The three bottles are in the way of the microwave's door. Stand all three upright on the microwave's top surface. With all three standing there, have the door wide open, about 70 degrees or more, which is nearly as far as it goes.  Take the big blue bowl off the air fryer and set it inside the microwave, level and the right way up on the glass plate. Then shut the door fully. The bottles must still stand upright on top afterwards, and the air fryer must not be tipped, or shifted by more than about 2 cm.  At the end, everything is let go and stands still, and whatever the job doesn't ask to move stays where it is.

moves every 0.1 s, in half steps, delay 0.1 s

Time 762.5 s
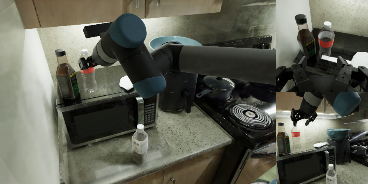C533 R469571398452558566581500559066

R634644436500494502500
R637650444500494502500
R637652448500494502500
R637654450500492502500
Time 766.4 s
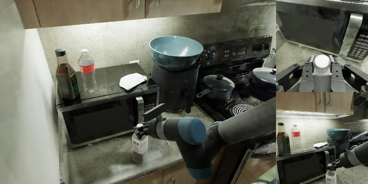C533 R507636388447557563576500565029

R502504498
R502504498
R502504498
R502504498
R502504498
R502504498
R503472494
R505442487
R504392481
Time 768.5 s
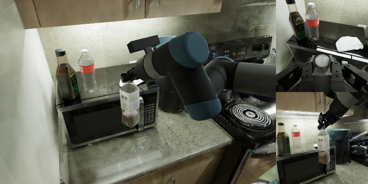C533 R497572387451558565580499560029

R425400633
R420438660
R417466675
R414486683
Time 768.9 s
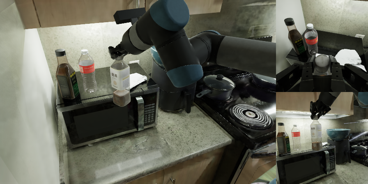C533 R488559401452558566581500559029

R410500685
R415510675
R420516664
R438524626
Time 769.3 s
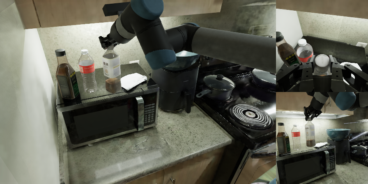C533 R477559423452558566581500558029

R456530590
R474534555
R487538530
R494528515
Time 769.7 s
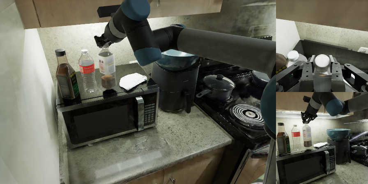C533 R470563435452558566581500558029

R499518508
R500510504
R502504502
hold
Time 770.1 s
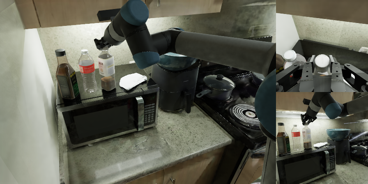C533 R470565437452557566581500558029

hold
hold
hold
hold
hold
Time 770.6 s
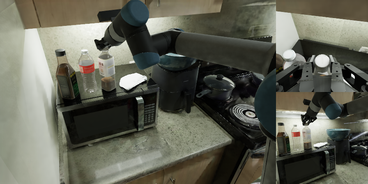C533 R470566437452557566581500558029

hold
R502498498500500500537
R500498498500500500537
R500496498500500500537
R500498500500500500537
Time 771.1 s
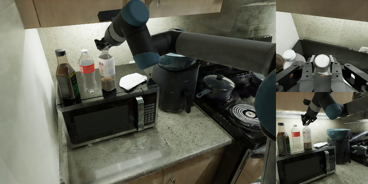C533 R470566437452557566581500558033

R516482478500500500528
R531466458500500500513
R564482428489506493500
R592506405478510486500
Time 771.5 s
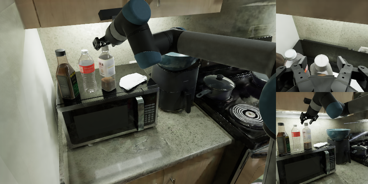C533 R472564435452557567581500558066

R613546393467516480500
R626576387459518475500
R633604392450522471500
R633624398446522468500
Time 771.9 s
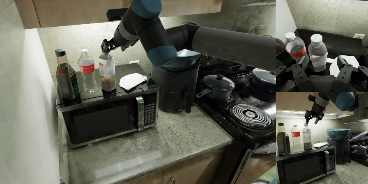C533 R484567423460568562584501554066

R626646423442524466488
R616664444438524467488
R598678477436522467488
R585688502434522469490
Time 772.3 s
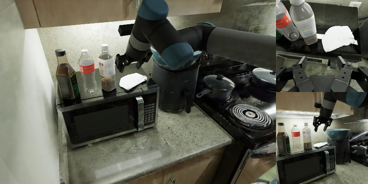C533 R499583413476585547589501546060

R567686521440520473500
R554684530445516476500
R536672530460512482500
R521662528472508487500
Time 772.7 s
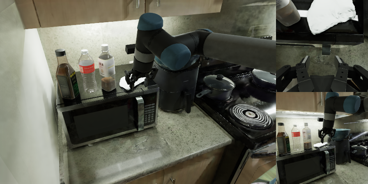C533 R508604415489596526592501538054

R509642523483506492500
R502622520489502495500
R498604516494502497500
R496590515
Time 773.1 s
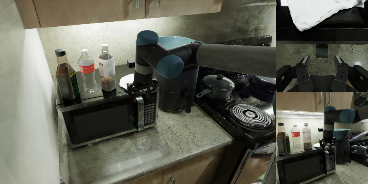C533 R510621418493598517593500536054

R497566510498500498460
R499546506500500500460
R498528504500500500460
R500518502
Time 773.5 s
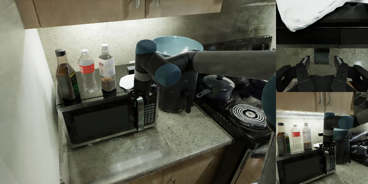C533 R509628419494598517594500535046

R500512502498500500462
R502508500498500498472
R504504496498500498472
R504504496498500498472
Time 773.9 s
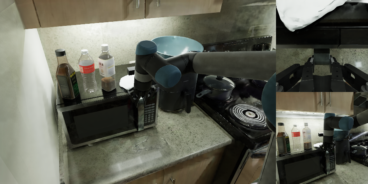C533 R509629419493598517593500535028

R502504498
R502504498
R502504500
R502504500
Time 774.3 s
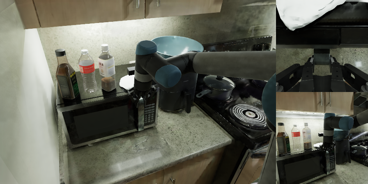C533 R509629418494598516594500535028

R502504500
R502504500
R502504500
R502504500
R502504500
R504504485498506498490
R507506471498510498490
R511506440496520498490
R517506416494528497490
R517506381492538497490
R514506357490546497490
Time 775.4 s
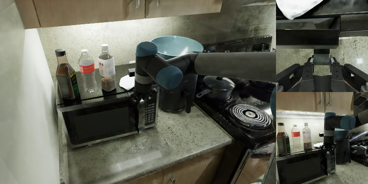C533 R511629413495599516596500529028

R508506338490552497490
R501506329488556497490
R490506324488556499490
R482504321488556499490
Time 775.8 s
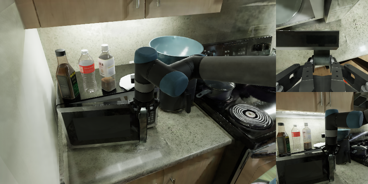C533 R512629395499599512600500508028

R470504322488556499490
R460504323488556501490
R448504327488558501490
R438504328488558501490
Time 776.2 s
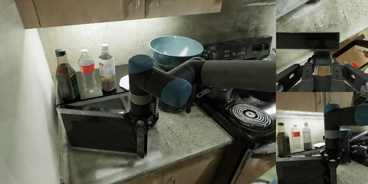C533 R508629374501600508599500485028

R429504333488558503490
R419504336488558503490
R410504343488558503490
R400504348488556503490
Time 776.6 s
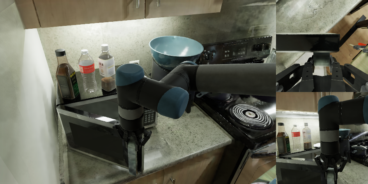C533 R500629354501600503592501461028

R391504355488556503490
R383504360491556505490
R374504369492556503490
R369504376494558503490
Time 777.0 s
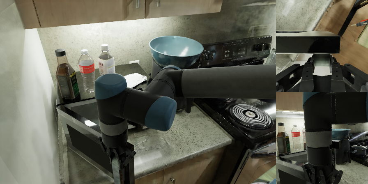C533 R488629337499600499581500441028

R368504388496554500490
R372504400498552500490
R386504418498544500490
R400506433500538500490
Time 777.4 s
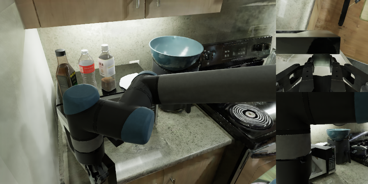C533 R472629324497600498565500424028

R430506452500526500490
R454506467500516498490
R475506479500508498490
R488506485
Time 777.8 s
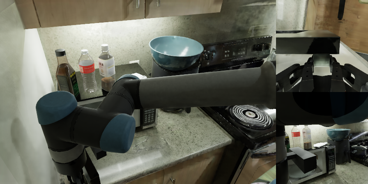C533 R463629319497600499554501416029

R495506489
R497506490
R497506490
R499506490
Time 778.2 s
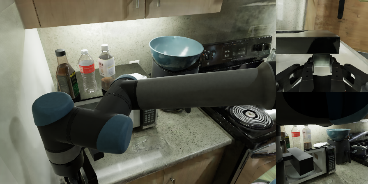C533 R462629318497600499553501415029

R499506490
R499506490
R499506490
R499506490
R499506490
R499506490
R499506490
R499506490498498498524
R499504490498498498524
R499504490498498498524
R499504490498498498524
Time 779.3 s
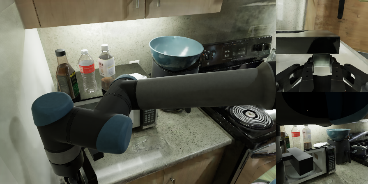C533 R462629318497600499553501416032

R497472492498500500516
R497440494
R498392496
R498350496
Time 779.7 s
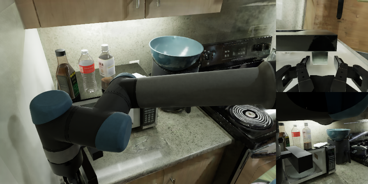C533 R462626317497600498554500416052

R523342526
R551348555
R583378591
R608406620
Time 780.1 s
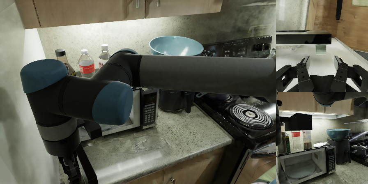C533 R464609320497600497554499416052

R623428639
R634444648
R638454653
R641458655502500500500
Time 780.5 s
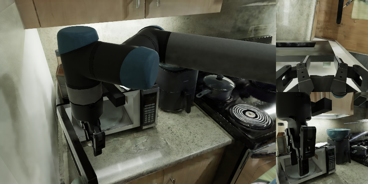C533 R478599335497600498554500416052

R641460655504502500500
R643460655506504501500
R643460655508506501500
R643460655508506503500
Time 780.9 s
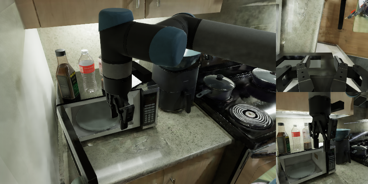C533 R494594354496600499553501415052

R643460657510508503500
R643460657512508503500
R643460657515510504500
R643460657517512504500
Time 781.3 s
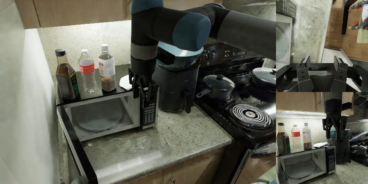C533 R511589373495600503551505414052

R643460657517514504500
R643458657519514506500
R643458657519514506500
R643458657519514506500
